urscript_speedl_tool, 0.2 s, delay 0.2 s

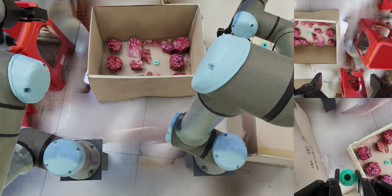R 343 901 496, -6 99 -15, -90 1 43, 30. L -332 563 404, -1 88 48, -100 1 -4, 87. Camera 1377, 0 96 29, 100 0 0

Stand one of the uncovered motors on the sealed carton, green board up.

speedl(in_tool([-0.111, -0.209, 0.025, 0.00, 0.00, 0.00]), a=5) # right
rq_move(255) # right
speedl(in_tool([0.000, 0.000, 0.000, 0.00, 0.00, 0.00]), a=5) # left
rq_move(0) # left
